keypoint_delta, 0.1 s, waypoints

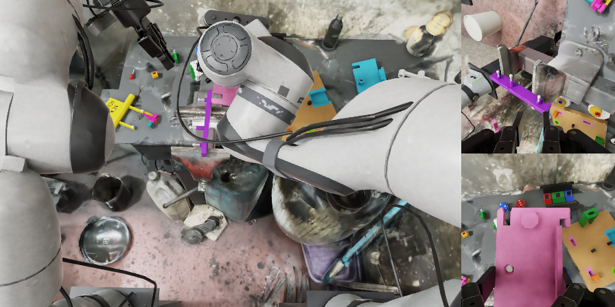R 7 634 478, 4 85 53, 99 5 -14, 77. L -151 651 524, 51 73 -47, -4 56 83, 27. Camera 922, 1 92 39, 100 -1 0

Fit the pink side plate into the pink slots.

R501501500539500496460497507 L511511518549446477550434500
